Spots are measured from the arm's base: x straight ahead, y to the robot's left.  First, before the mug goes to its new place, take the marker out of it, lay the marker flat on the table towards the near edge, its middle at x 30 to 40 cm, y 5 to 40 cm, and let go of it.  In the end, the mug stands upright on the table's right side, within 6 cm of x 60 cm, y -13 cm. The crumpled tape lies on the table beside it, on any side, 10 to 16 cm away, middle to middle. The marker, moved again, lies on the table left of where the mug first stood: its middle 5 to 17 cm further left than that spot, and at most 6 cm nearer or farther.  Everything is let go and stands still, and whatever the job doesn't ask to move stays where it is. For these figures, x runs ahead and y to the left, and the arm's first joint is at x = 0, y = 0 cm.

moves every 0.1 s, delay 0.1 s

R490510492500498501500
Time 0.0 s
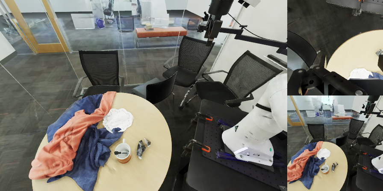C546 R574557389505600504474505404088e655498301

R480521485500496502500
R465535474499494504500
R454544465499493505500
R448550459498492506500
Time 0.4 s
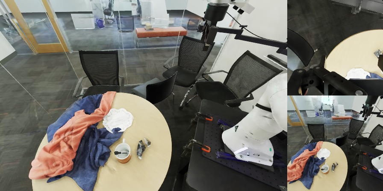C546 R565567383502600504481504402088e655498302

R445553457498492507500
R445553456498492507500
R446553457498493507500
R446553457498493506500
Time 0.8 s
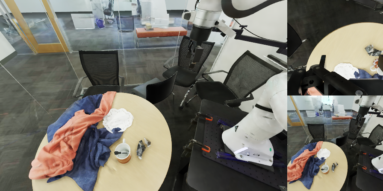C546 R549583371496600503491502400088e651496305

R446553457498493506500
R445553458498493506500
R445553458498493506500
R445554459498493506500
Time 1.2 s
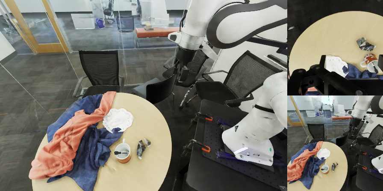C546 R535597360490600501499501400088e644494310

R445554459498493506500
R444555459498492505500
R444555459498492505500
R443555460498491505500
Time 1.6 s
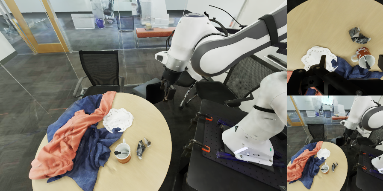C546 R520613347484599499507500400088e628492314

R442555462498490505500
R440555463498490505500
R438555464498490505500
R437556464499490505500
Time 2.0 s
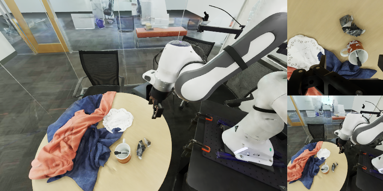C546 R505628334479598495516499401088e608494316

R437557464499490505500
R436558463499489505500
R436558463499489506500
R435559464499490506500
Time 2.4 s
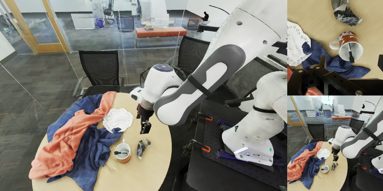C546 R490644322476597492526499403088e586503314

R435559465499490506500
R439554469498492506500
R443548473498493506500
R452538479498494506500
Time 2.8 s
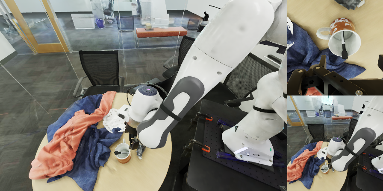C546 R475660311472595489535500406088e568515315

R459530484498495505500
R471518491499497504500
R480508496499498503500
R486501499
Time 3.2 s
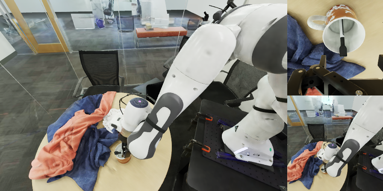C546 R468668307470595487538500407088e561524315

R490498500
R492497500
R494498500
R495499500
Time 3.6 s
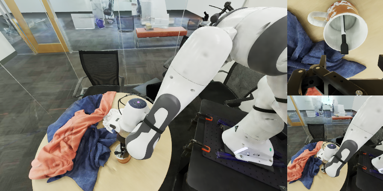C546 R466668307469594487539500408088e560525316

R497500500
R498501500
hold
hold
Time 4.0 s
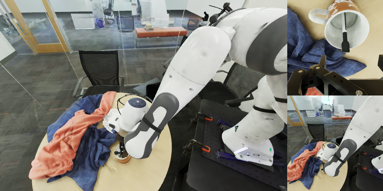C546 R465668307469594487539500408088e559525316

hold
hold
hold
R496511499500499500460
R491522497500498500460
